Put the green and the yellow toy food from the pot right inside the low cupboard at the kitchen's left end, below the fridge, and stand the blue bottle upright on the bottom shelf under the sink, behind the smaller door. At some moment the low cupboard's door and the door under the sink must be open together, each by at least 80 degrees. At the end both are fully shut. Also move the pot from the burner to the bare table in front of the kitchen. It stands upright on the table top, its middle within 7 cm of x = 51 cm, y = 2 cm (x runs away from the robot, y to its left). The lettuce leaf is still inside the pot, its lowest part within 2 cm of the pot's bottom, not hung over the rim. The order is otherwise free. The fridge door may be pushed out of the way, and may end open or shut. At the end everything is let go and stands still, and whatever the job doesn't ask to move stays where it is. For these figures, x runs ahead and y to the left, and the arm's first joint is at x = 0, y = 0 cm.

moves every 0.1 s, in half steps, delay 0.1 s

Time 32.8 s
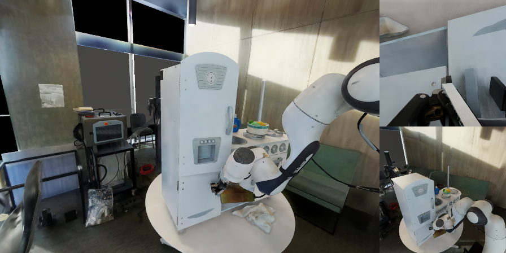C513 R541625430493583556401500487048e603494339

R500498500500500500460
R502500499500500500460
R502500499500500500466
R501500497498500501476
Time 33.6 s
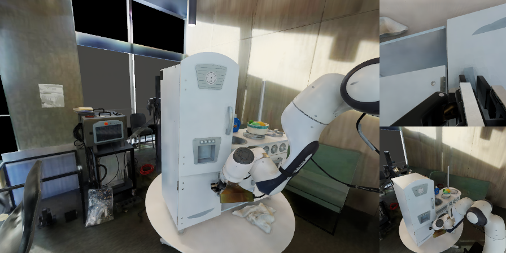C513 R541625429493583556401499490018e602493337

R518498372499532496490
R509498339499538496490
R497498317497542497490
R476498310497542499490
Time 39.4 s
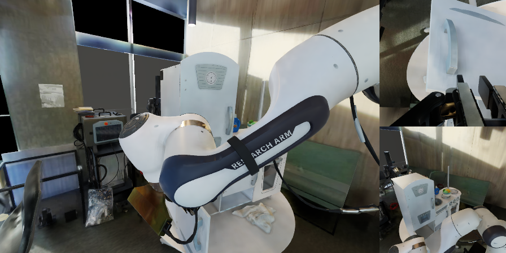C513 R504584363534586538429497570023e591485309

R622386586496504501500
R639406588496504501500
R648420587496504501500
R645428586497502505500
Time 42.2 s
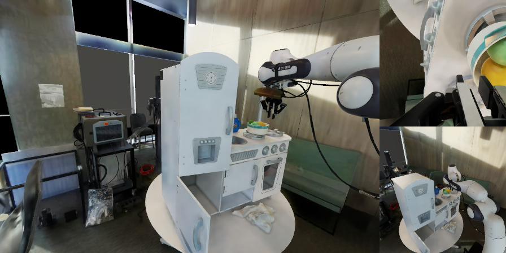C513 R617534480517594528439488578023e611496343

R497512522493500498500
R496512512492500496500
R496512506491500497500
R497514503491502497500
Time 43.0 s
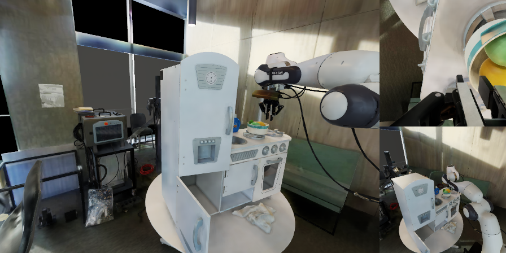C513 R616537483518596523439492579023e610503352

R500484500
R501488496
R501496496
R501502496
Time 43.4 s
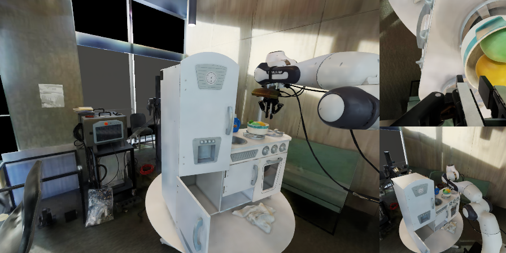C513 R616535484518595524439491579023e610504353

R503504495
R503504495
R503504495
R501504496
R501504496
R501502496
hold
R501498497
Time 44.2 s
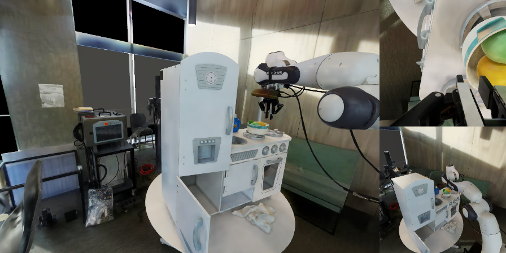C513 R616536483519595524439492579023e610504352

R501496497
R500496500
hold
hold
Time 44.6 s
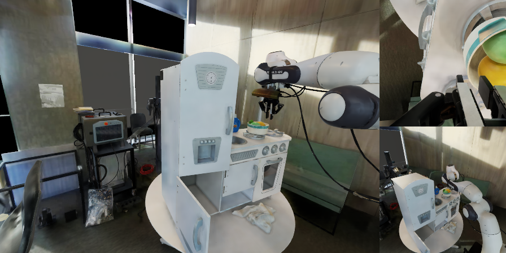C513 R616535483518595524439492579023e610504352

hold
R501500504
R501500504
hold
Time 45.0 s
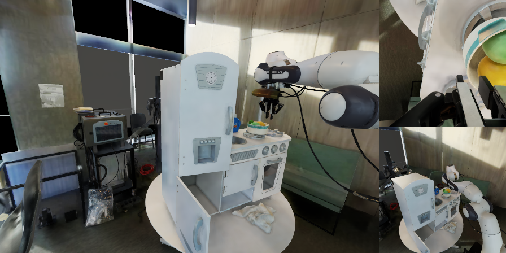C513 R616535483518595524439492579023e610503352

hold
hold
R502518506
R501538510
R502560512
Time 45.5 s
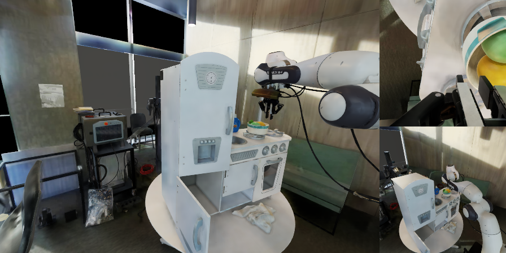C513 R616537484519595524439492579023e610503352

R504572513
R504576511
R504576511
R503566509
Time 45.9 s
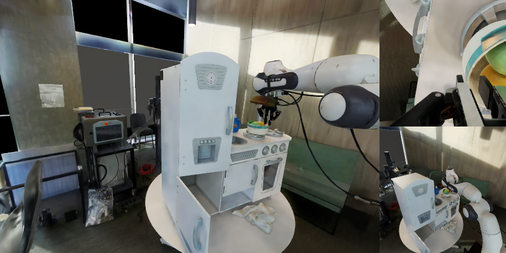C513 R617548486519595524439492579023e610503352

R504556507
R504534505
R503518503
R501504502501500502476
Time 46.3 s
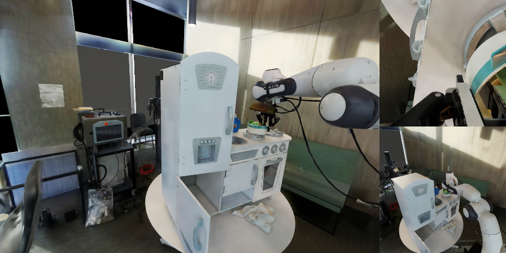C513 R617555487519595524439492579023e610503352

R501500502503500501476
R501498502501500502481
R502498499501502502491
R500498500501502502495
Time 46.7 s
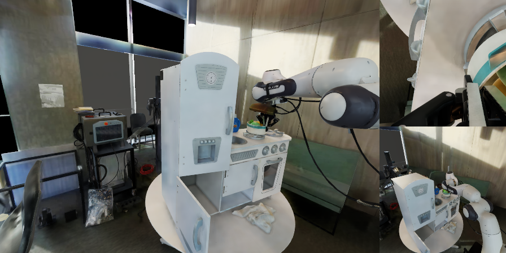C513 R617555488519595525439492579005e610503352

R500498500501500502495
R500498500501500502495
hold
hold
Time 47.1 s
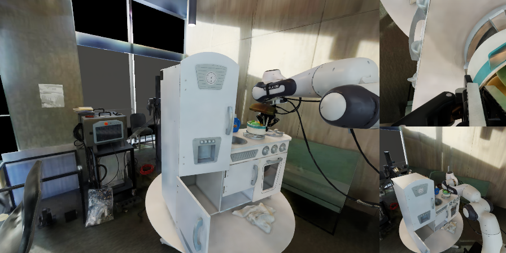C513 R617555487519595524439492579005e610503352

R501478496
R501458489
R506454462500498500495
R512460435498496501495
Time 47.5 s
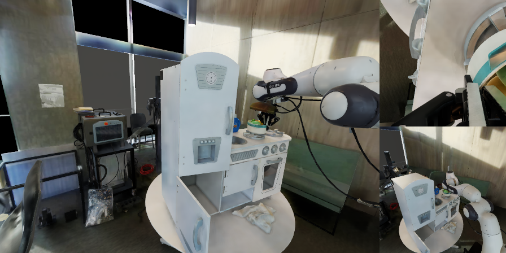C513 R618552487518595526439490579005e611501349

R519474399496492501495
R524486376496490499495
R529494353497486499495
R531498335497484499495
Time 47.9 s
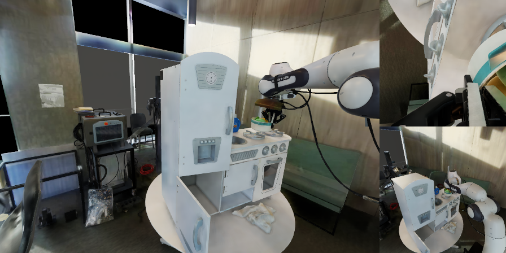C513 R621548474517595525438490578005e613492337

R530506319499482498495
R527514310499480498495
R510540317501472497495
R492566327501468497495
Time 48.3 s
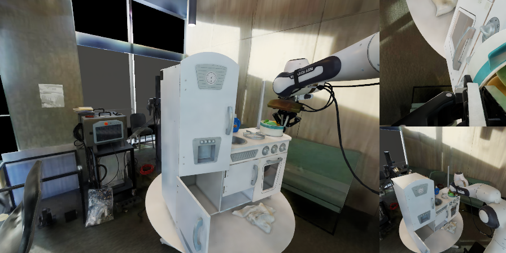C513 R625549450515596525433491574005e616483315

R468602361501460497495
R448628389503456497495
R430646422503454495495
R420652445503454495495
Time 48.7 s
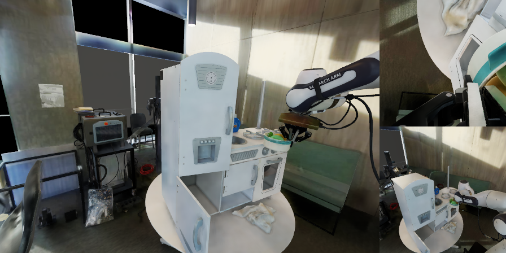C513 R619566432509596528421490560005e618480298

R416652459503454495495
R420648468503454495495
R421646474501454496495
R422648480501454496495
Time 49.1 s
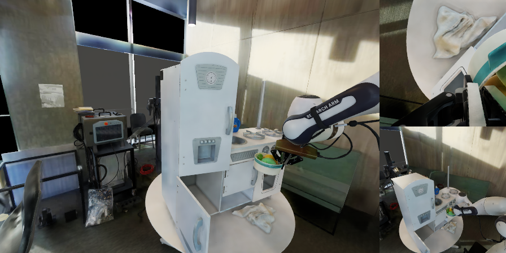C513 R606590423503595530410490542005e618480299

R421650484501454497495
R420652487501454497495
R418656488501454497495
R416658488499456498495
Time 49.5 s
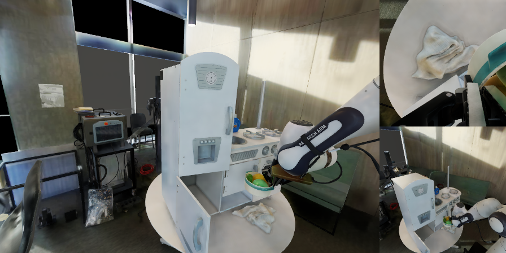C513 R595613417497595531403490521005e614482310

R418662490499458498495
R424668494499458498495
R444678498499462498495
R462686500499466498495
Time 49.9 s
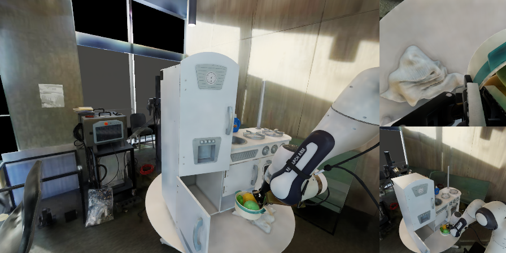C513 R584635411491595530400491501005e608488328

R485688507499472498495
R501688515500476500495
R502664525502480499495
R499642530502484499495
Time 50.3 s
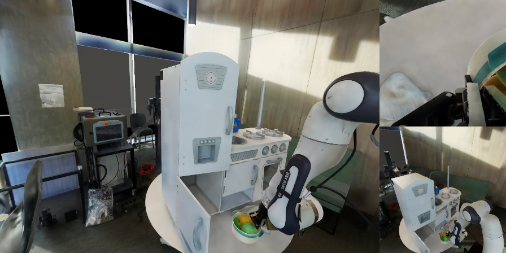C513 R584659407489595528401491491005e602501348

R492610532502488499495
R488584534503490501495
R490554533503492501495
R491534530503492501495
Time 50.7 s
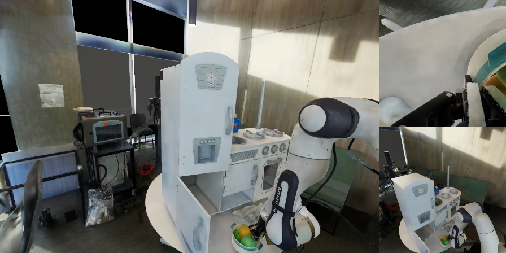C513 R584672408488596527401491489005e600513359

R493520528503494501495
R492514526503494501495
R492512522503494501495
R492514522502494499495
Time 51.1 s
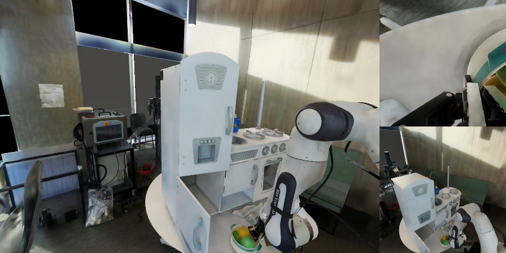C513 R583673409488595528401491488005e600515360

R493514517
R496512512
R496510506498498501517
R498506501498498501517
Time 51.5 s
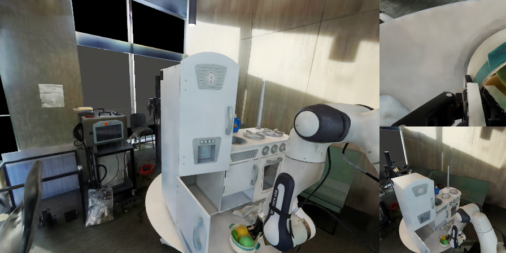C513 R583675411488595528401491486007e600516361

R499500498498500501515
R503500497500500500505
R501498496
R500498494
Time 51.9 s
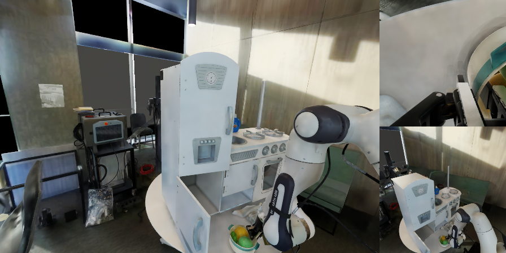C513 R583675412487595528401491486022e601517362

R500498494
R501498496
R501498496
R501498496
R501498496
R501498496
R501498496
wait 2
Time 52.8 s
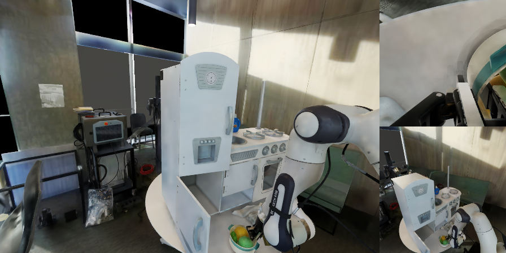C513 R583675411487595528401491486022e601517362

hold
hold
hold
R504470492
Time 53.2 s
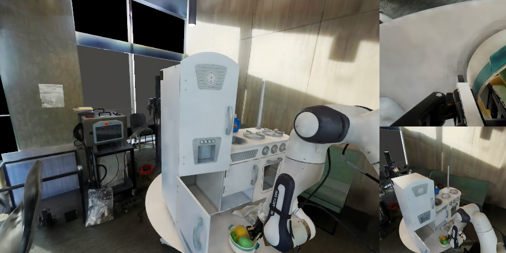C513 R583675411487595528401491486022e601516361

R508444485
R491418486492500494540
R475398487484502491540
R444396496471502484540
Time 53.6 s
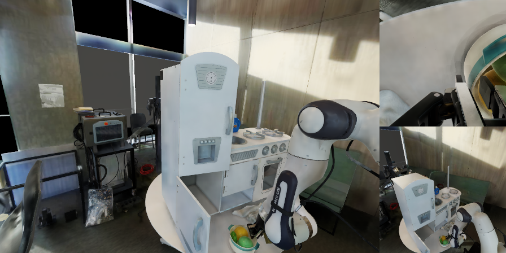C513 R582668410488596527402492485035e600510356

R420396506466506480539
R417412511466508482530
R425430517471510484520
R460462513482510489511
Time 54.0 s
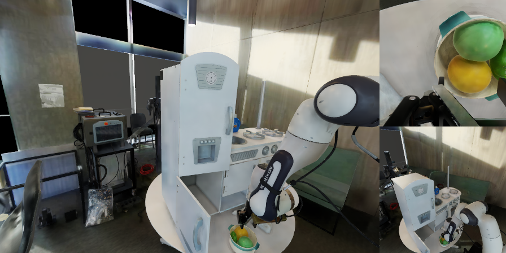C513 R569654410496599512401498484073e597499344

R489488512489508493500
R507504508492508496500
R511510507492508496500
R508508506494508496500
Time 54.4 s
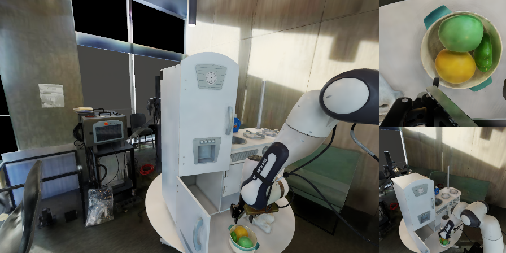C513 R567651411498600509401500485075e595497341

R504508507495508497500
R501506508496506499500
R496506508
R496506506
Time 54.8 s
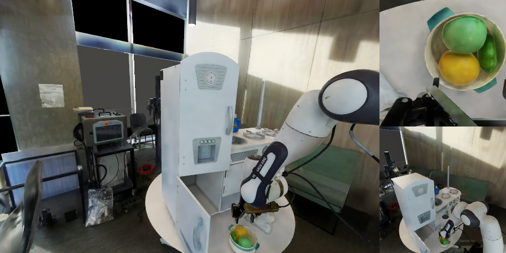C513 R568652412499600507401500488075e595498342

R496504501
hold
hold
R497498497
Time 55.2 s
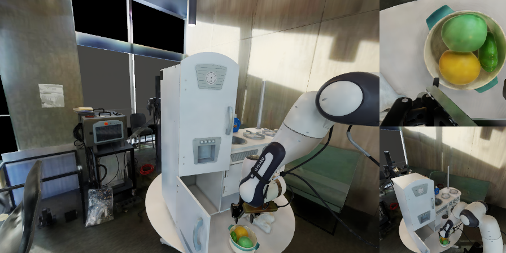C513 R568653412500600507401500489075e595499343

R497498499
hold
hold
hold
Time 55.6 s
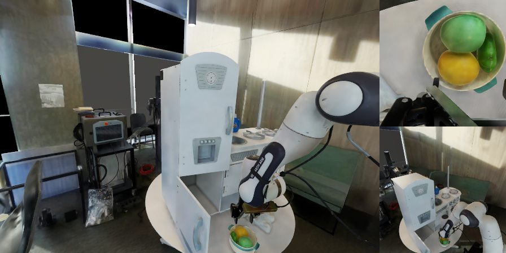C513 R567653412499600506401500488075e595499343

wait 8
R502510489499500498500
R504522475497500499500
R506536462496502499500
R507548451493502498500
R505556452494504500500
R505558458496504499500
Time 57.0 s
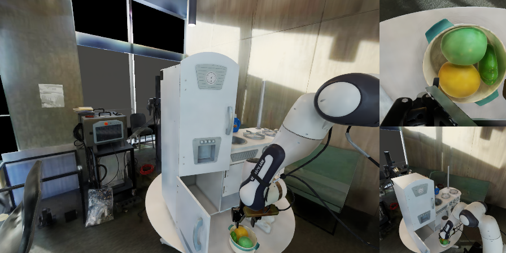C513 R568657406500600502401501489075e594500344

R504560473
R503560484
R500566494
R497570499
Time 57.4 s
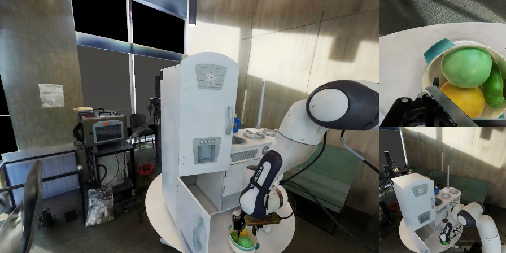C513 R569664403501600500401501489075e592504348

R497570503
R494568508
R493550511
R493534511
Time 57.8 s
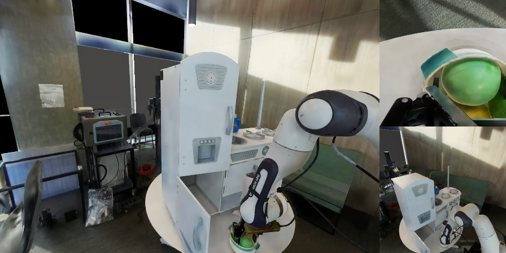C513 R569672402501600501401501489074e590508351

R496522508
R496516508
R496514506503502501460
R497514505503502501460
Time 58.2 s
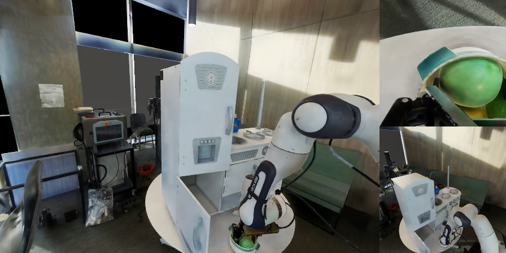C513 R569673403501600501401501489071e590510353

R499514503501502502460
R499512503500500500460
R499512503500500500460
R498512501500500500460
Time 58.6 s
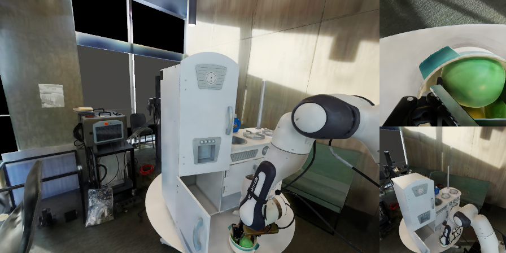C513 R569673403500600501401500490067e590510353

R500512500
R500512500
R500512500
R500512500
R500488500
R500466500
R500424500
R499382498
R493364498503498501490
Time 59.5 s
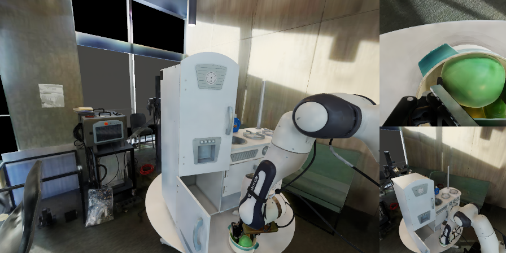C513 R568669405500600503400500490067e591507350

R487360492504494501490
R456392496516486505490
R429426503527478506490
R396456516539470508490
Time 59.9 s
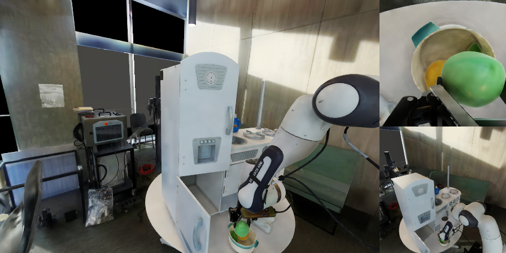C513 R561653410496599511401497486067e591500343

R375478530548464511490
R362488542553462514490
R359496552555460513490
R357500565555460513490
